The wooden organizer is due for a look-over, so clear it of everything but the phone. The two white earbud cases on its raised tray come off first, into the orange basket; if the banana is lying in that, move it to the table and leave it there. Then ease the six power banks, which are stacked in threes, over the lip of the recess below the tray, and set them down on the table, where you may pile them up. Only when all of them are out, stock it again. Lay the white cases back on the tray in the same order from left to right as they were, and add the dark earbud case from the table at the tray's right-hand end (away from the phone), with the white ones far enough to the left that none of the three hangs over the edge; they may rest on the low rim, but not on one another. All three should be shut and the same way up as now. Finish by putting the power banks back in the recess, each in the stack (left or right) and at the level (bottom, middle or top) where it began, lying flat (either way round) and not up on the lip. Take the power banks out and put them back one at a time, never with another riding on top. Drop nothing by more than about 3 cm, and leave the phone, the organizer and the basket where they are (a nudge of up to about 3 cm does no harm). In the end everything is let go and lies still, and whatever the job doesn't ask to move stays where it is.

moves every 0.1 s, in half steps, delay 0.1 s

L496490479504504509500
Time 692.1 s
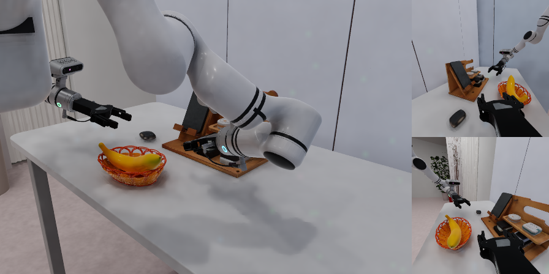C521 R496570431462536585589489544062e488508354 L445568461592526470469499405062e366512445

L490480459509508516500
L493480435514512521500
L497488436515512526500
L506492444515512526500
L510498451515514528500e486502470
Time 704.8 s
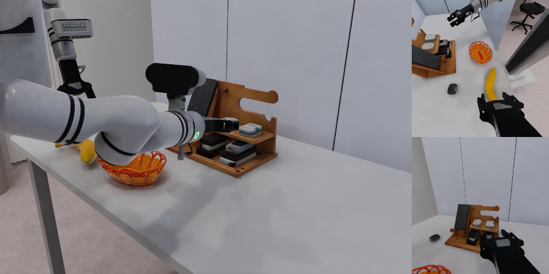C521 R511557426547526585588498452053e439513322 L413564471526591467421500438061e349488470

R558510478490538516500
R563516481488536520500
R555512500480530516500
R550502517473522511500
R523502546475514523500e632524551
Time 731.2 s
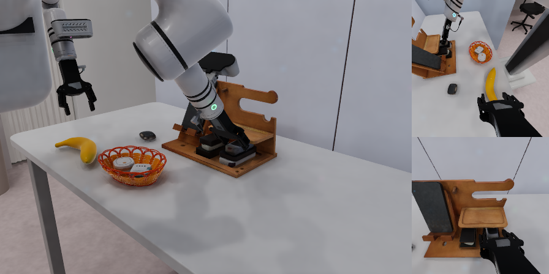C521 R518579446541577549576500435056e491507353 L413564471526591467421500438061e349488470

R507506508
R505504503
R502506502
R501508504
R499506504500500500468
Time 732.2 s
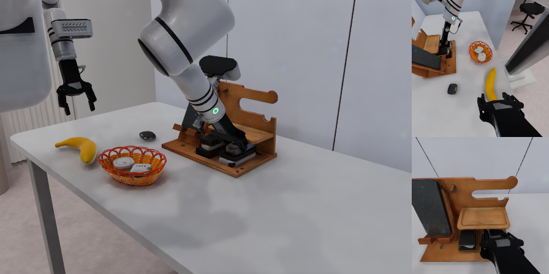C521 R520580448542577549576500435038e492506355 L413564471526591467421500438061e349488470

hold
hold
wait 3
R498496498
R497490497
R482494480
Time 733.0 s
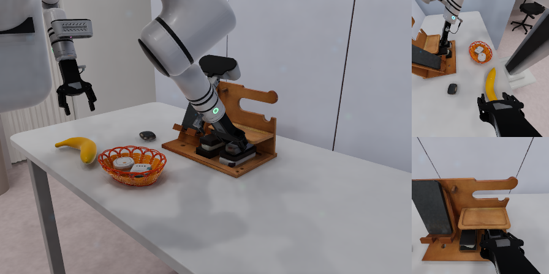C521 R519580448541576549576500436038e492506353 L413564471526591467421500438061e349488470

R467498462
R458504448
R457502444
R471502461
R512498462498500500490
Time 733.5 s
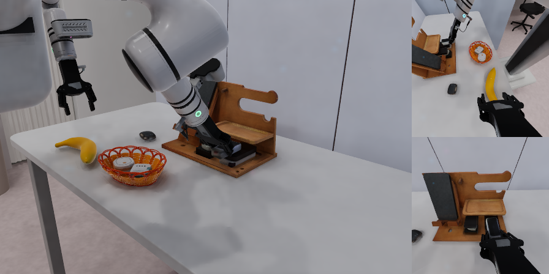C521 R510579438541577550577500436038e490508344 L413564471526591467421500438061e349488470

R539490453500496500490e532478447
R552492438
R555498436498496500490
R550504439498494500490
R552504438498494498490
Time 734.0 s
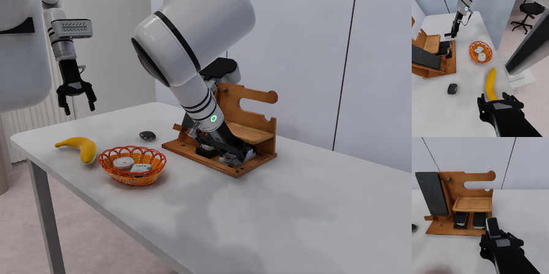C521 R519578425538577551580501440038e495503330 L413564471526591467421500438061e349488470

R536504457
R533512460500498500490
R531518462502496500490
R539520453498496500490
R530516464
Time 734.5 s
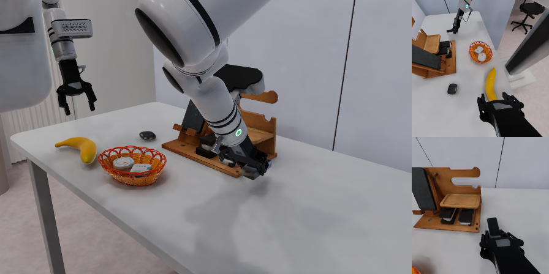C521 R527581414536577553582500443038e498497321 L413564471526591467421500438061e349488470

R521508476e499492484
R512514484
R508518493
R505518497
R500514500502498500490
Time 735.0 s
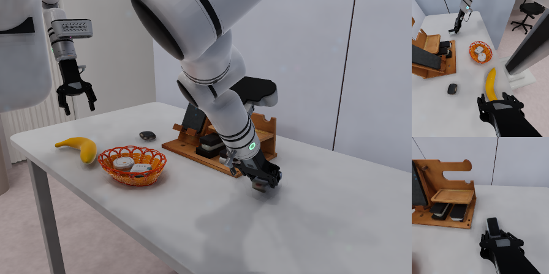C521 R531585410536577552582500443038e498496318 L413564471526591467421500438061e349488470

R500512498
R500512498
R500508500
R498508502
R498512502
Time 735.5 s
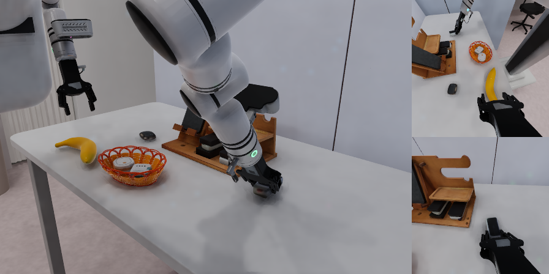C521 R532587409536577553583500444038e497497318 L413564471526591467421500438061e349488470

R498508502500500500516
R497502503500500500516
R499500504500500500512
hold
hold
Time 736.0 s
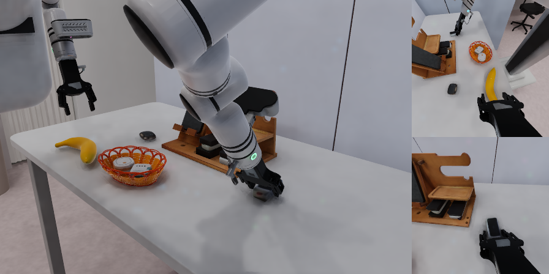C521 R532589409536577553583500444052e497497318 L413564471526591467421500438061e349488470

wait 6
R489478483
R478456469
R469448483
R461450508498506498500
R456462542500506498500
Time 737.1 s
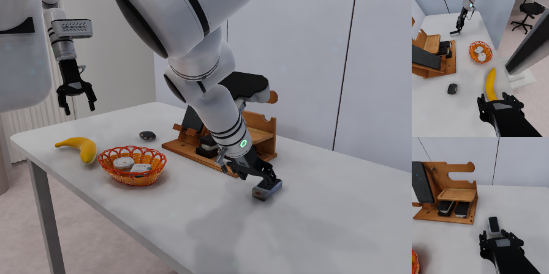C521 R524579408537577552582500443052e496496315 L413564471526591467421500438061e349488470

R458480554502506500500
R458482563502506500500
R472486543
R470486547502502502500
R469486551500506500500
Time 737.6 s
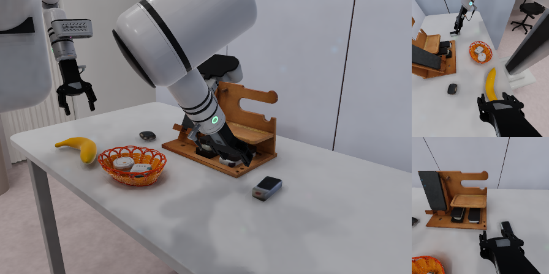C521 R517575418539577551580499440052e493503324 L413564471526591467421500438061e349488470

R457480567
R470486545
R472486543502504500500
R469486549500508500500
R455480566
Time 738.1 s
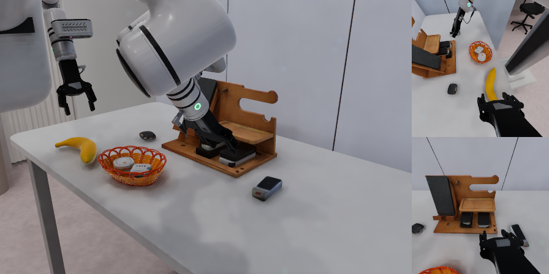C521 R508572431541577548577499436052e489509338 L413564471526591467421500438061e349488470

R470486545502502500500
R472486543502504500500
R472488545
R464484552502502500500
R473486539
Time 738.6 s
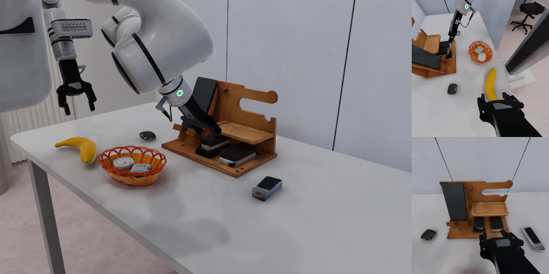C521 R501569443543577547575499434052e485510352 L413564471526591467421500438061e349488470

R480490526502502500500e510486539
R485492521e517480536
R496492518498502498500
R494492517
R488494516
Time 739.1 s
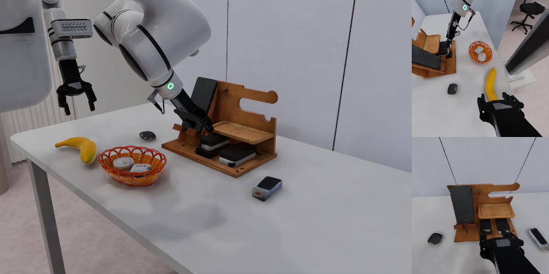C521 R497567448543577547574500432052e485508361 L413564471526591467421500438061e349488470

R491496512e517482524
R494498511e521478525
R502494511
R500494510500502498500
R496496507
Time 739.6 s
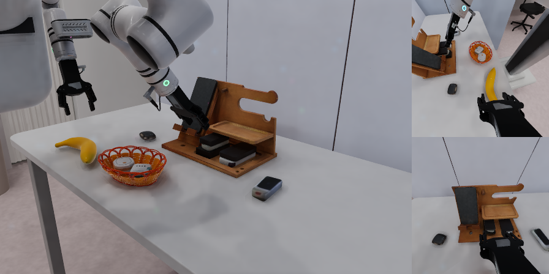C521 R495567451544577546573499432052e486505366 L413564471526591467421500438061e349488470

R497496505e514486513
Re517486508
R508498500
R506498499
R504498499
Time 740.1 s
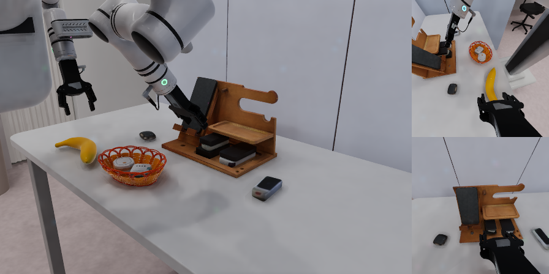C521 R494566452544577547573500432052e487504368 L413564471526591467421500438061e349488470

hold
hold
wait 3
R512520511
R524538521
R517526516
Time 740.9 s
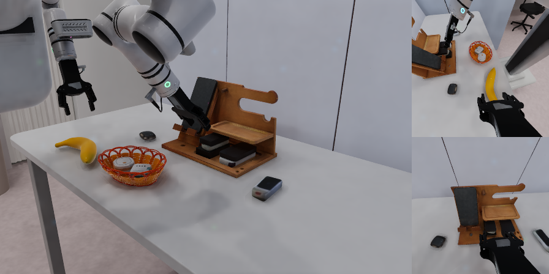C521 R498570453544577546573499431052e487503368 L413564471526591467421500438061e349488470

R509520516
R510524519e507486516
R511524517e508484518
R511514517
R510514512
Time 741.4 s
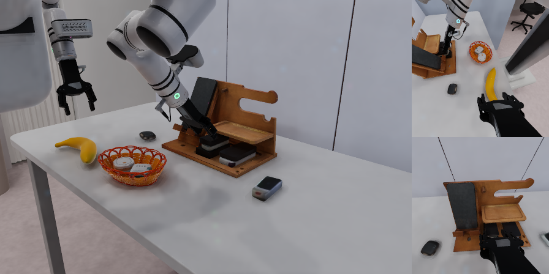C521 R501575457544577546573500431052e488502371 L413564471526591467421500438061e349488470

R504514509
R500512510
R500510508e507486516
R500510508e509484516
R506502509
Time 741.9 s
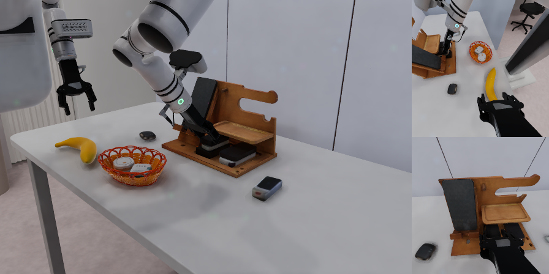C521 R502579458544577546573500431052e488500373 L413564471526591467421500438061e349488470

R505504505
R501506504
R499504504502500500477
R495502503502500500477e503492507
R496502501500500500485e503492507
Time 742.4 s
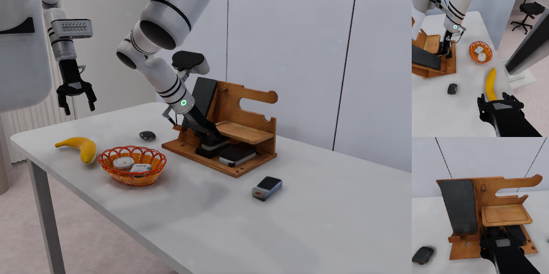C521 R503579459545576547572500431045e488499374 L413564471526591467421500438061e349488470

R498502502500498500485
R498502500500500500485
hold
hold
hold
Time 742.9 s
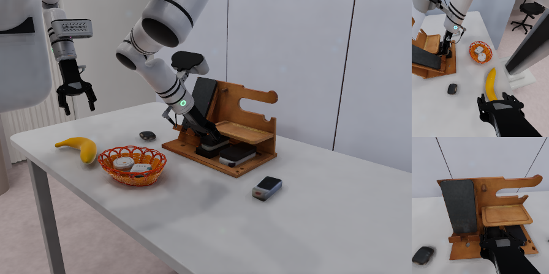C521 R503579460545576547573500431045e489499374 L413564471526591467421500438061e349488470

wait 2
R496498499
R497492497
R483494484
R479494475
R471496463e508506483
R466494458e506506483
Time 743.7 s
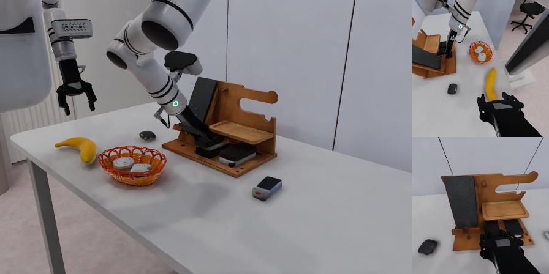C521 R498579455544577547572501431045e490500372 L413564471526591467421500438061e349488470

R485488448500490498490
R507482438500482498490
R527482440501486496490
R525488440501486496490
R518496434502482498490
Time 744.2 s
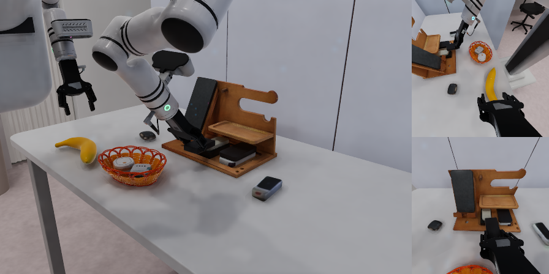C521 R494577441538577551580501440045e497499360 L413564471526591467421500438061e349488470

R518500434500484498490e529498404
R522502433501484496490e518498397
R513506431502484500490
R515510430500484498490
R518506434501482496490e502480402
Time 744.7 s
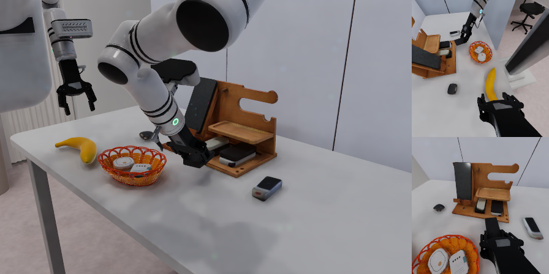C521 R495579422528577557589501455045e504496336 L413564471526591467421500438061e349488470

R515508432500480498490e494478394
R513512429500484500490
R512512435500484498490
R510510445500486498490
R508510451500488498490e480482441
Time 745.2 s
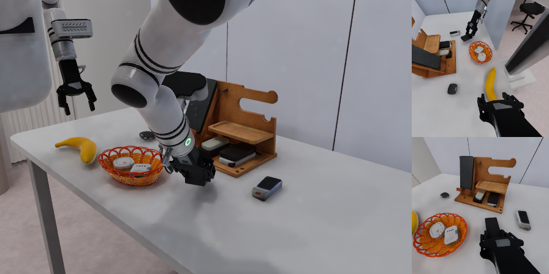C521 R496582408519577561595501468045e503490318 L413564471526591467421500438061e349488470

R508506463500488498490e476488448
R504506470500494498490
R504510482
R502512492500496498490
R500512500
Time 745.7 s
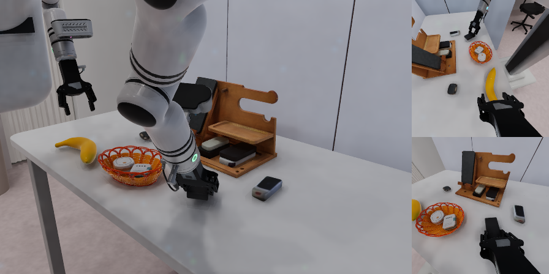C521 R497585400516577562597501474045e499488309 L413564471526591467421500438061e349488470

R502508502
R502508500
R502506502
R500506502
R499506504
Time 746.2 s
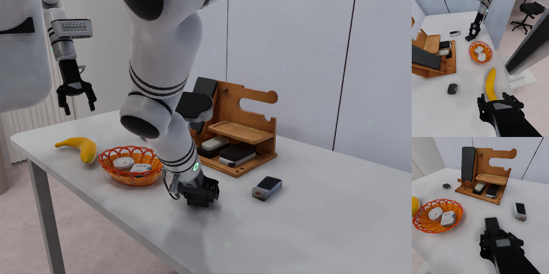C521 R497588400516577562597500475045e497490308 L413564471526591467421500438061e349488470

R501502504500498500516
R501498504500498500516
R502498500500498498512e493502494
Re491502492
hold
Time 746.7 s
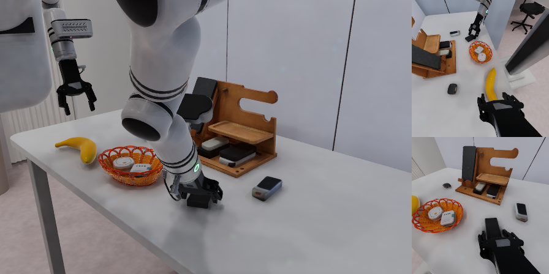C521 R497588400516576563597500476059e496491308 L413564471526591467421500438061e349488470

hold
R502498502
hold
hold
hold
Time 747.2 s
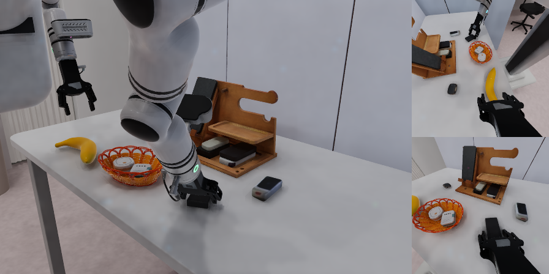C521 R497588400515576563597500476059e496490307 L413564471526591467421500438061e349488470

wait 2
R496476481
R492452461
R512450492498512500500
R530456533498522500500
R527464565500522500500
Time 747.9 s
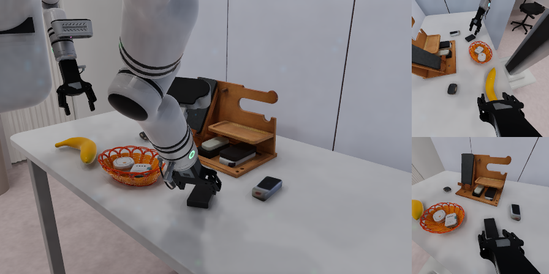C521 R497580398519577562595501470059e498486306 L413564471526591467421500438061e349488470

R522482568500520500500
R519486574500518500500e507542565
R511490553500512500500e499532545
R508492551502514502500
R518492557500518502500
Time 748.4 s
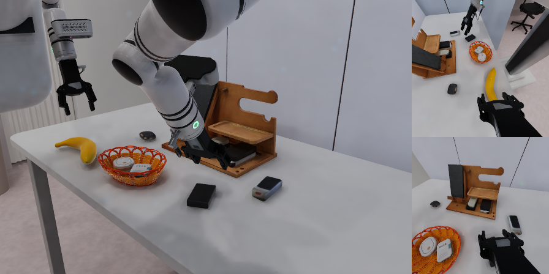C521 R503575413529577557589500455059e502493320 L413564471526591467421500438061e349488470

R519486574502518500500
R507492553500512500500
R507490553500512502500
R515490556500516502500
R512488558502514500500
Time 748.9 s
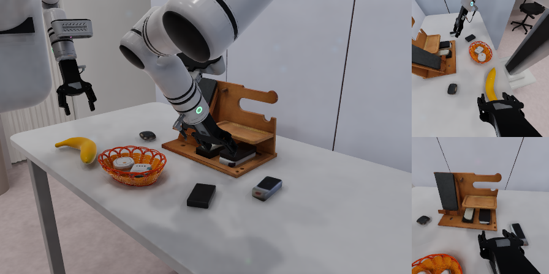C521 R510572429538577552581500441059e501499337 L413564471526591467421500438061e349488470

R505494546500510502500
R504496531500508500500
R502494527500506500500e488510528
R503496523500506500500
R504496521
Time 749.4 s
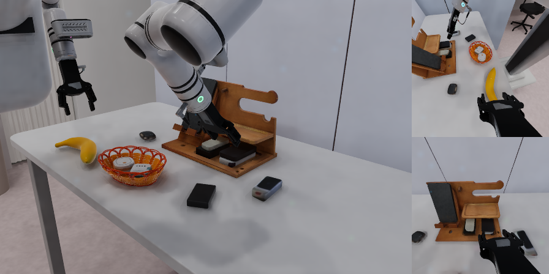C521 R512571436542577549576500435059e499501347 L413564471526591467421500438061e349488470

R501498516500504500500
R503498515
R501498515500504502500
R503498513
R501498515500502500500
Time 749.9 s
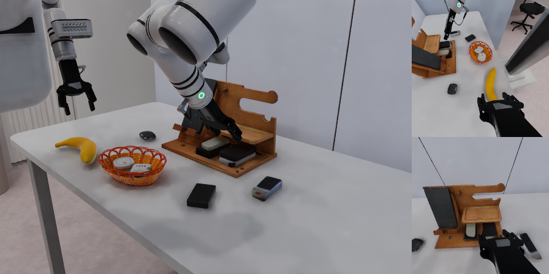C521 R513570440543577547574500432059e498501351 L413564471526591467421500438061e349488470

R499498512
R498498508
hold
hold
hold
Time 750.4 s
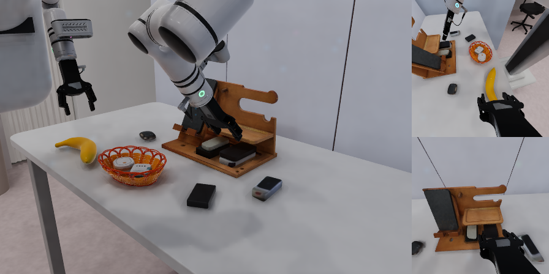C521 R514570442544577547573500432059e498501354 L413564471526591467421500438061e349488470

R508520512
R518538520
R513526517
R508520518
R512524519
R513524517
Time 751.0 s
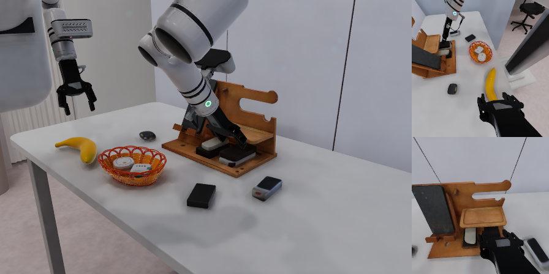C521 R517577445544577547573500432059e497502356 L413564471526591467421500438061e349488470

R507516514
R503512513
R506512511
R504510509
R504508509
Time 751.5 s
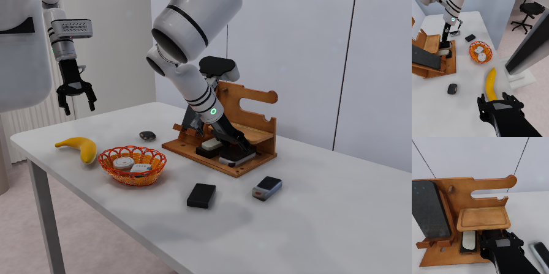C521 R520581448544577547573500432059e495502359 L413564471526591467421500438061e349488470

R504508509
R503506507
R501504506
R503504507
R501504504500500500479
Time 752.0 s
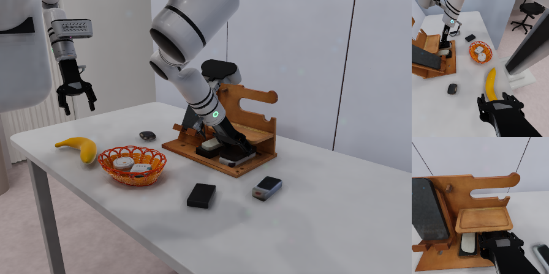C521 R521583450544577547573500432059e494502360 L413564471526591467421500438061e349488470

R498502502500500500479
R498500502500500500486
R498500500500500500485
R498500500500500500485
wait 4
R500496500
R498492498
R482488478
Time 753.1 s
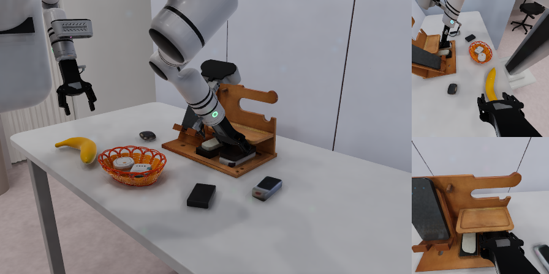C521 R520583450544577547573500432054e494502360 L413564471526591467421500438061e349488470

R468486456
R461488445
R463488443
R474492458
R504490452500498500490
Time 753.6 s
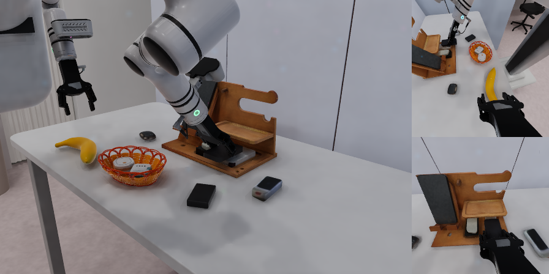C521 R509579439543577547573501432054e495504349 L413564471526591467421500438061e349488470

R527484440500494498490
R544484426498494498490
R530490453
R536496457498496498490e513482450
R537496451500492500490e516474436
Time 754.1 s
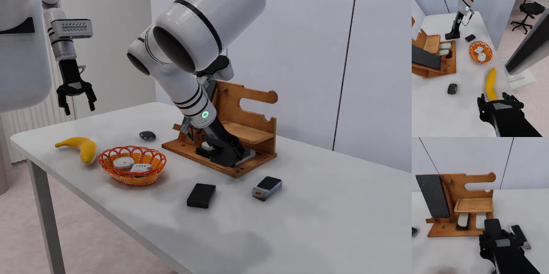C521 R514576428540577550578501437054e500500336 L413564471526591467421500438061e349488470

R555496434498494500490
R541496453
R546502465500496498490
R547508471500492500490
R557510463
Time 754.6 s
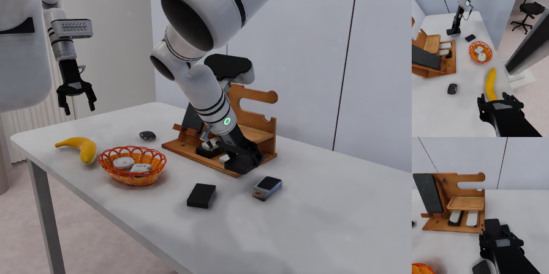C521 R523576418537577552581501441054e503494325 L413564471526591467421500438061e349488470

R545506473500496498490
R530506482
R521512486
R512516492
R508518493500498500490
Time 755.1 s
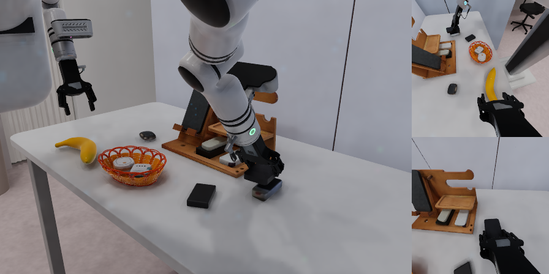C521 R532579413537577553582501443054e505490321 L413564471526591467421500438061e349488470

R505514497
R507512497
R504512499
R502508498
R500508500
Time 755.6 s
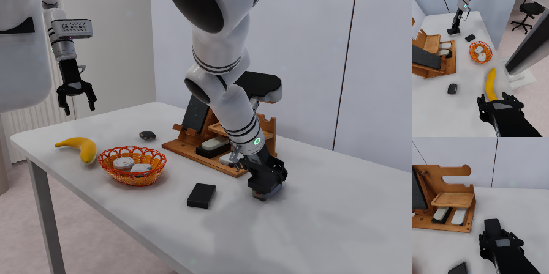C521 R533583411536577553582501443054e504491321 L413564471526591467421500438061e349488470

R500510500
R500508500500498500514
R500502502500498500509
R502500500500500500507
R502500500
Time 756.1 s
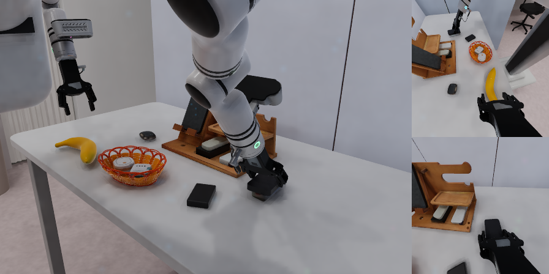C521 R533584412536577554583501444061e504491321 L413564471526591467421500438061e349488470

hold
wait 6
R491478486
R480458471
R469454481
R459458499501504496500
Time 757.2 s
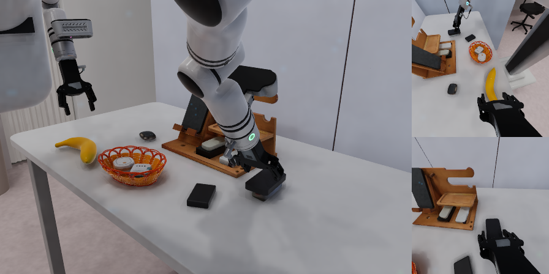C521 R529579410535577554583501444061e503490318 L413564471526591467421500438061e349488470

R452472533505504495494
R451490547505504497494
R449494557507502497500
R448494561507502497500
R448496561507502497500
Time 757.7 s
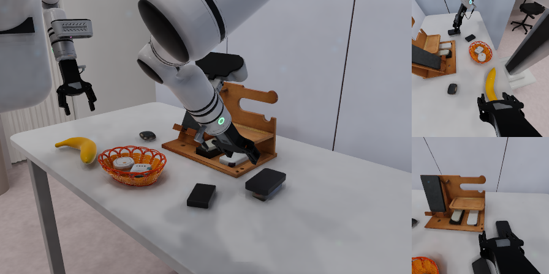C521 R517574419541573555581499441056e497499323 L413564471526591467421500438061e349488470

R448494561507502497500
R448494561507502497500
R448494561507502497500e448546550
R448494561505502497500e446540550
R449494557506504499500
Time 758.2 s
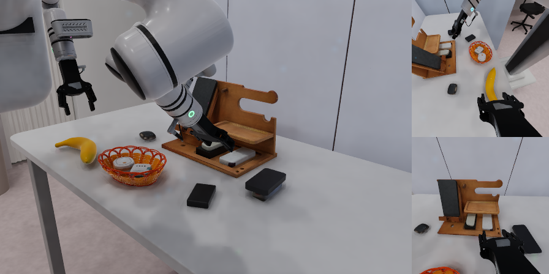C521 R506573434545569557579499439056e488509335 L413564471526591467421500438061e349488470

R454492552507502497500
R462494543
R470496536504502499500
R480496526
R481496521e505496532
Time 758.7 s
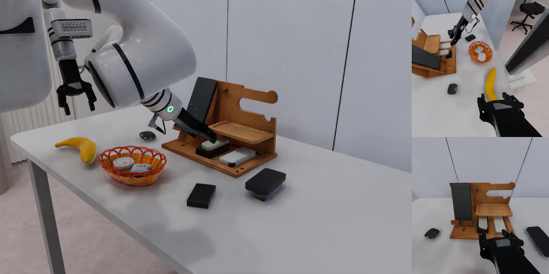C521 R498572444547566559578500438056e480514345 L413564471526591467421500438061e349488470

R486496517e514492532
R490494516501500496500
R494498511
R487498512e508494520
R492498510e513490523
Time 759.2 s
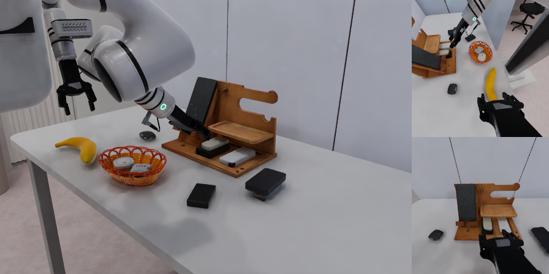C521 R495571447548565559578500437056e480513350 L413564471526591467421500438061e349488470

R496496511502500498500
R496498509
R494500507
R497498503e508494510
Re510494508
